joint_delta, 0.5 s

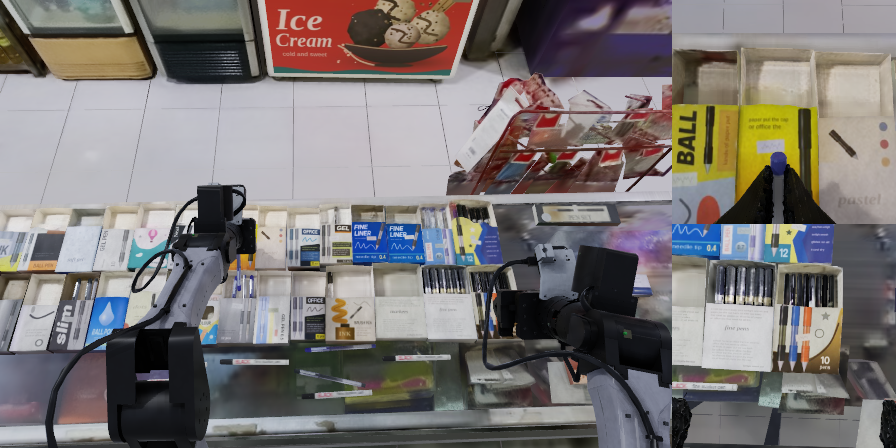R joints -13 67 69 -64 -7 -12, 272 -271 225, 47 2 -88, 0 -100 -2, 94. L joints -1 111 76 -20 0 0, 491 222 88, 58 -2 -82, -2 -100 1, 7. Camera 40 48 934, 48 -3 -88, -4 -100 1

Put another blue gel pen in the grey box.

R500500500500500500501 L500511504421487502493
